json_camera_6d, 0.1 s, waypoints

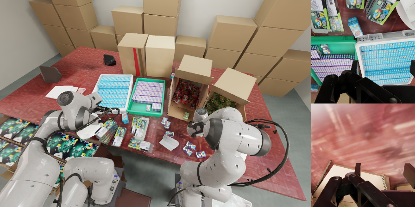R 371 247 1111, 15 56 81, -81 -40 43, 74. L -379 46 838, 0 20 98, -99 -12 3, 88. Camera 1078, 2 -64 -77
{"right": {"position": [0.371, 0.247, 1.111], "rotation": [-0.562, 0.725, -0.399, -0.813, -0.396, 0.426], "gripper": 0.074}, "left": {"position": [-0.379, 0.046, 0.838], "rotation": [-0.119, 0.973, -0.196, -0.993, -0.116, 0.026], "gripper": 0.088}}

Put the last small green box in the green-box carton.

{"right": {"position": [0.321, 0.215, 1.136], "rotation": [-0.522, 0.742, -0.420, -0.835, -0.345, 0.428], "gripper": 0.074}, "left": {"position": [-0.379, 0.046, 0.838], "rotation": [-0.119, 0.973, -0.196, -0.993, -0.116, 0.026], "gripper": 0.088}}
